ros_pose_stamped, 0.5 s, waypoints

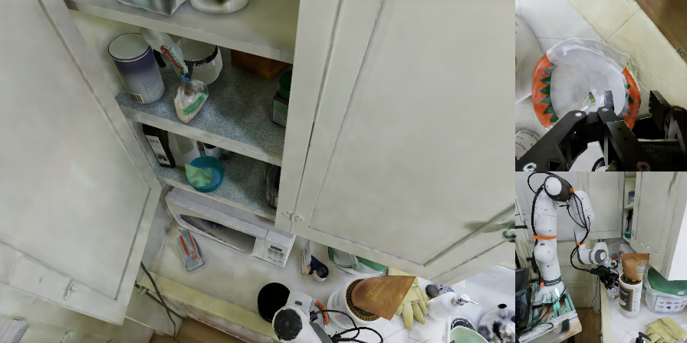R 357 -147 67, 8 -21 -97, -34 91 -22, 36. Camera 245 9 1252, 51 -6 -85, -11 -99 1
pose: {position: {x: 0.3567, y: -0.1471, z: 0.0665}, orientation: {x: -0.177, y: 0.978, z: -0.110, w: 0.022}}
gripper: {position: 0.0356}

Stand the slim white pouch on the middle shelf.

pose: {position: {x: 0.3628, y: -0.1467, z: 0.1616}, orientation: {x: -0.354, y: 0.918, z: -0.172, w: -0.041}}
gripper: {position: 0.0357}
